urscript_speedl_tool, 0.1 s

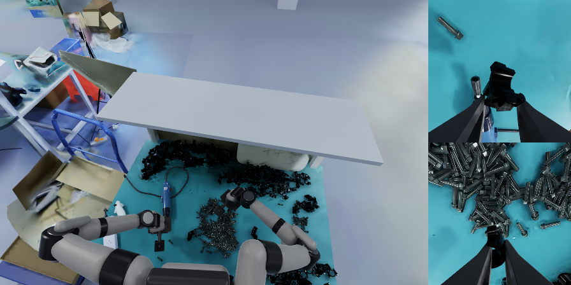R 98 1076 465, -1 100 0, -70 -1 71, 13. L -257 1073 353, -22 96 16, -97 -19 -14, 32. Camera 1155, 1 76 65, 100 -1 0

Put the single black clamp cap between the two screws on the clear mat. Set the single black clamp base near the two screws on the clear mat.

speedl(in_tool([0.127, 0.005, 0.013, 0.06, 0.05, -0.04]), a=5) # right
rq_move(255) # right
speedl(in_tool([0.172, 0.123, 0.096, -0.03, 0.04, -0.02]), a=5) # left
rq_move(254) # left
